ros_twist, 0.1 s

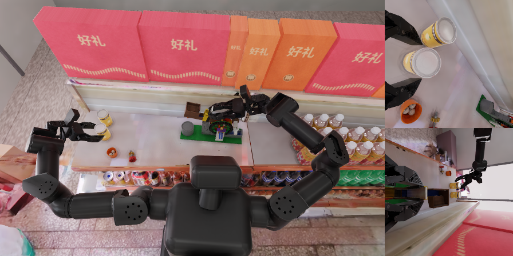R 476 -6 203, 1 92 -40, 100 -1 0, 34. L 404 579 56, 45 -53 -72, -76 -65 0, 75. Camera -167 46 1088, 53 3 -85, 8 -100 1

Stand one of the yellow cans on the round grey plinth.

right_twist: {linear: {x: 0.000, y: 0.000, z: 0.000}, angular: {x: 0.00, y: 0.00, z: 0.00}}
right_gripper: {position: 0.023}
left_twist: {linear: {x: 0.005, y: -0.006, z: -0.011}, angular: {x: 0.00, y: 0.00, z: 0.00}}
left_gripper: {position: 0.075}
